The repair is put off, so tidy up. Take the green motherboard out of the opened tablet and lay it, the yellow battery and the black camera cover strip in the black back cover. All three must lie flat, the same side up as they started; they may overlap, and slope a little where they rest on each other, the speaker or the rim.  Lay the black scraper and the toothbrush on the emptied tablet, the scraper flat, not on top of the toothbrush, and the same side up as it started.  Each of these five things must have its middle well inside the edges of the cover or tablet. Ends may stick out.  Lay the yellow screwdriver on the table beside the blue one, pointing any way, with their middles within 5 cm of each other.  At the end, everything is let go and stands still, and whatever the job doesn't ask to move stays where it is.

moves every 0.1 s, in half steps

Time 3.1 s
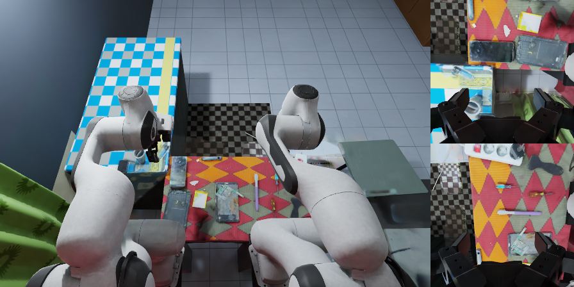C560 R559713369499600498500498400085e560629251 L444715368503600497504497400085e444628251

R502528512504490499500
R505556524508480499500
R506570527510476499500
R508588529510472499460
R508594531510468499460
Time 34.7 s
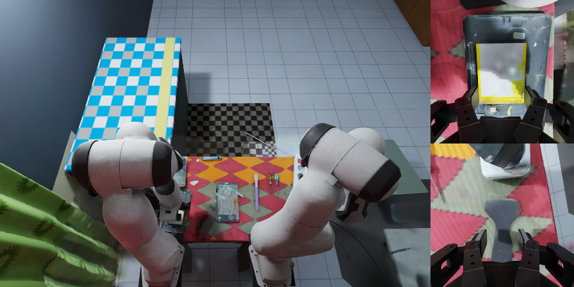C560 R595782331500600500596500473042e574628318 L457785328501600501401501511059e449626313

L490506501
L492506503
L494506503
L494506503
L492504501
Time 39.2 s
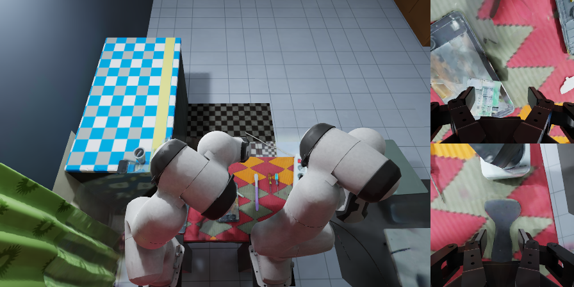C560 R595782331500600500596500473042e574628318 L501778347500600500411500545070e486636309

L551510519498510500500
L542514515500508500500
L536516511500506498500
L531516508498506498500e513518519
L529516506498506498500
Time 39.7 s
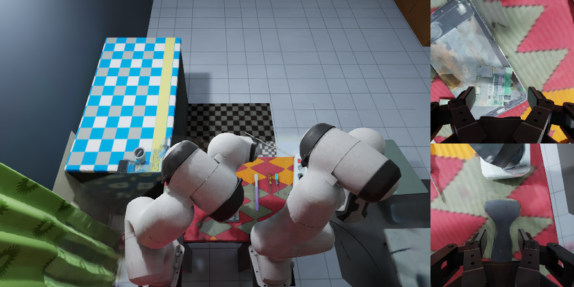C560 R595782331500600500596500473042e574628318 L509779350500600501414499551070e492640309

L525514509
L520512512
L518510512498504500500
L515508510
L511508509
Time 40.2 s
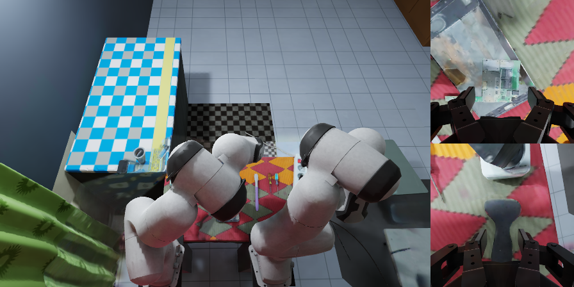C560 R595782331500600500596500473042e574628318 L512781351499600500415499553070e494642310

L505506505e496504517
L503504504e492500515
L501502504
L503502506
L501500506
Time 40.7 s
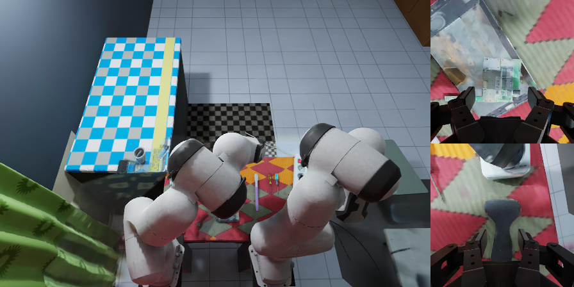C560 R595782331500600500596500473042e574628318 L513782352499600499415500553070e494643312

hold
hold
hold
L504498497
L504498497
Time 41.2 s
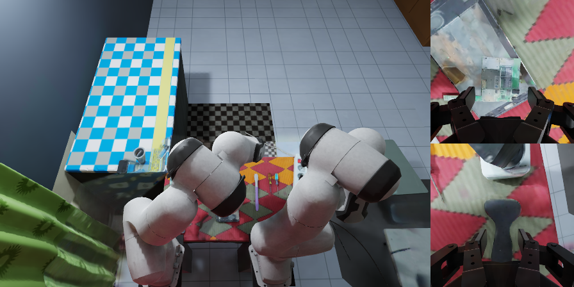C560 R595782331500600500596500473042e574628318 L512782352499600499415500553070e494643313

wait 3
L500504500
L498510500
L498518498
L498518498
L496522497
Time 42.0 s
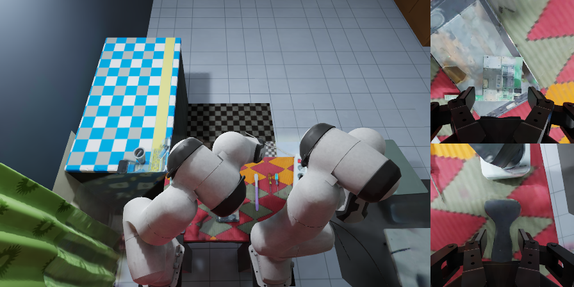C560 R595782331500600500596500473042e574628318 L513783352500600500416500554070e494643313

L494526497
L492526497
L490526497
L492522497
L492520497
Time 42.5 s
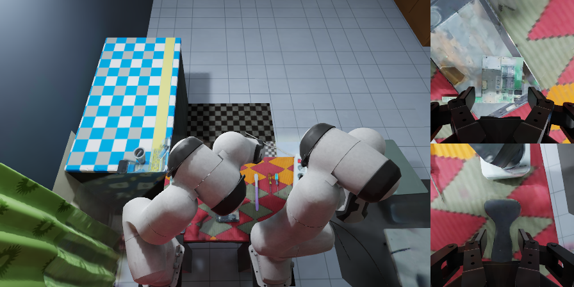C560 R595782331500600500596500473042e574628318 L513784352500600500415500553070e494644314

L494516497
L494516497
L494516497
L496514497
L496512497
L498506498
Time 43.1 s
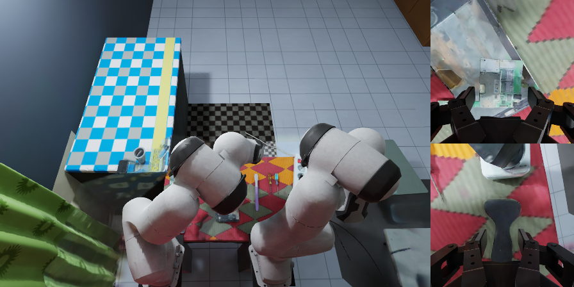C560 R595782331500600500596500473042e574628318 L512786352499600500415500553070e495645315

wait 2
L502496500
L502496500
L502496500
L502496500
L502496500
L502496500
L502496500
hold
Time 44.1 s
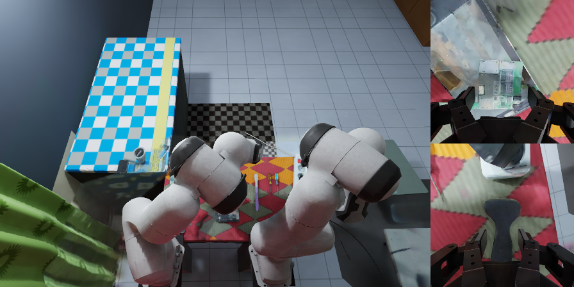C560 R595782331500600500596500473042e574628318 L512787352499600499415500553070e495645315

L502496500502502498469
L502496500502502498469
L502498500500500498472
L500498500500500500482
L498502498500500500486
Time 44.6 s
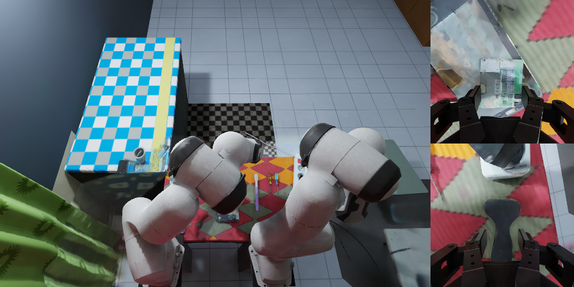C560 R595782331500600500596500473042e574628318 L513786352500600500416500554053e494645315

L498502498500500500486
L498502498500500500486
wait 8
L500484502
L500470502
L479456495500512500490
L456446486500524502490
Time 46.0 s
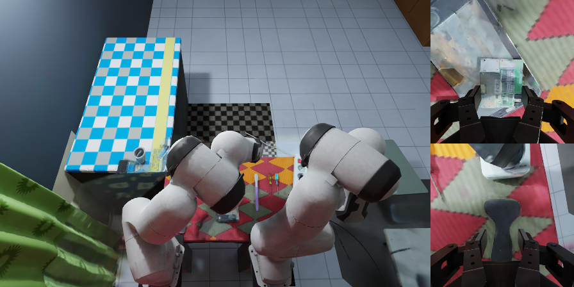C560 R595782331500600500596500473042e574628318 L512784352501600500417501556053e492643314

L428452475500538502490
L415462469498546502490
L407476468500550502490
L403484470500550500490
L405490470502552500490
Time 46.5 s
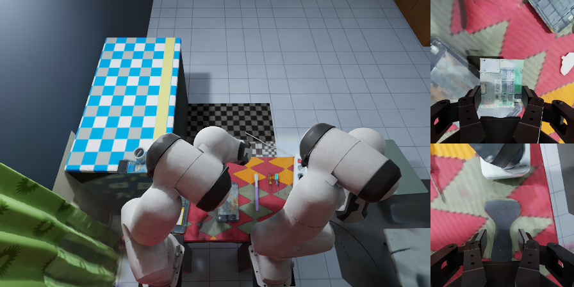C560 R595782331500600500596500473042e574628318 L499780348500600499433500575053e483636313

L407490470502552500490e436464492
L410490472502554500490e438466488
L411490471502554500490
L410490472500552498490
L408490474500552498490
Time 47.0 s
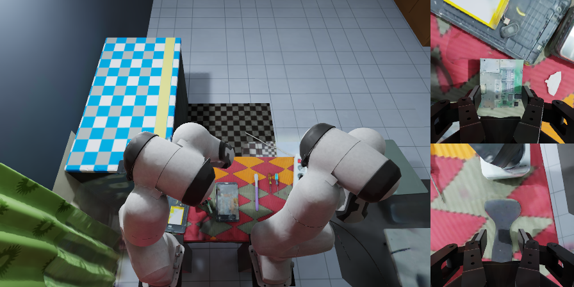C560 R595782331500600500596500473042e574628318 L481780341499600499465501594053e471630313

L408490476502552498490
L410490476502552498490e434476487
L416494477502550498490e440478486
L424496478502546498490
L439498482502538498490
